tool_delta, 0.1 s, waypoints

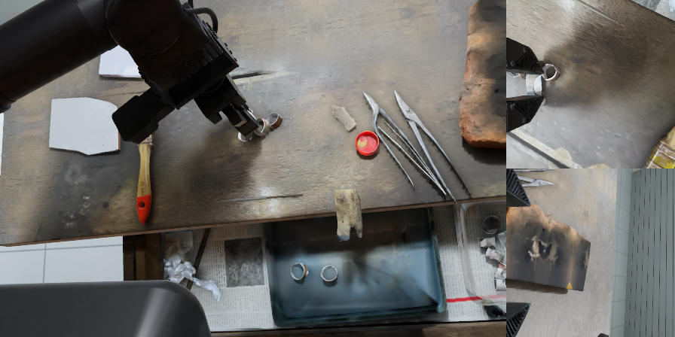R 152 724 213, -17 61 78, 98 3 19, 103. L -281 837 286, 0 100 0, -52 1 86, 27. Camera 869, -30 93 22, 95 30 0

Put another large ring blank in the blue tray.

L499501474500500499489
